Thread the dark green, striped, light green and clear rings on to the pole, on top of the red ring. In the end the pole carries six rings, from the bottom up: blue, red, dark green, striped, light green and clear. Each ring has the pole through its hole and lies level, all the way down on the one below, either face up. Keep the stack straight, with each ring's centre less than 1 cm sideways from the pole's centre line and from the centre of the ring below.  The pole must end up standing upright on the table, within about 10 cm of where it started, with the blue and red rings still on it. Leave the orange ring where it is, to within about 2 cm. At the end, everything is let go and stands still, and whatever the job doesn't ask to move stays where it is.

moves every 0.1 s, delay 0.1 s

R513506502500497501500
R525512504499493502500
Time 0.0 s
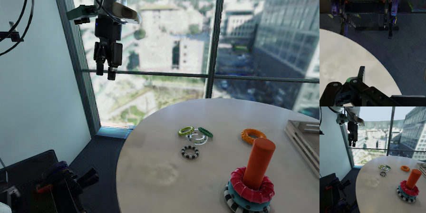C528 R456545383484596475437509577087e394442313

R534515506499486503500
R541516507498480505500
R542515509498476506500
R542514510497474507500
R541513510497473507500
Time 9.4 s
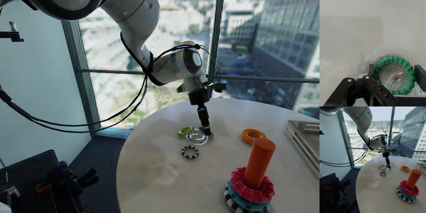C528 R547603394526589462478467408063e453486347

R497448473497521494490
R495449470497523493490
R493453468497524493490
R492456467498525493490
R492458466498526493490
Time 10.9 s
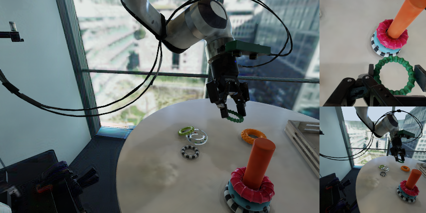C528 R552564358510576436409482463063e448475342

R493471460500526493490
R493473459500526493490
R494474458500526494490
R494476458500526494490
R495479458501525494490
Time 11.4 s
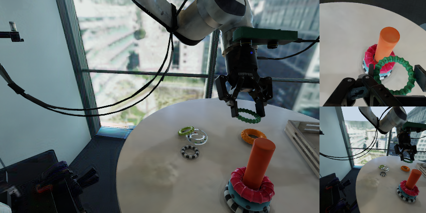C528 R553555342499573432400493493063e449474339

R494486471502519496490
R495491474502515497490
R494494476502512499490
R493495477501510500490
R493496481502508501490
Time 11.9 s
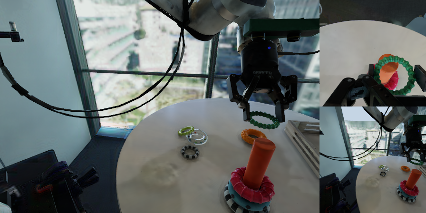C528 R555551330492573432401501513063e451474336

R493500485502506501490
R492504489503505502490
R492507491503504502490
R492509491503503502490
R492510491503503502490
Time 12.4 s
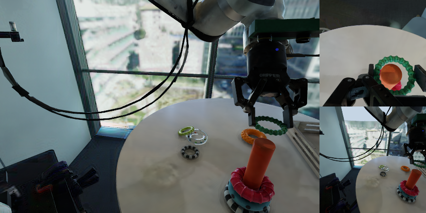C528 R555551326490573432401502517063e452474335

R493511491503502502490
R494511491503502501490
R495509492503502501490
R495507494503502501490
R495504495503501501490
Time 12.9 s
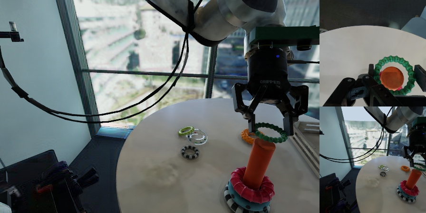C528 R555554324489572432402501518063e452474334

R495503497503501501490
R494503497503501501490
R494503497503501501490
R494502497503501501490
R495500498
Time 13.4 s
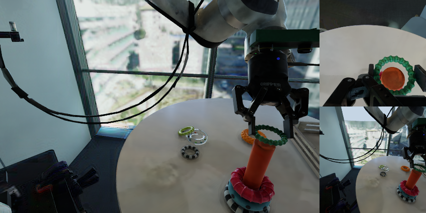C528 R554555323488573432402501518063e452474334

R495498499
R496497501
R497497502
R498498502
hold
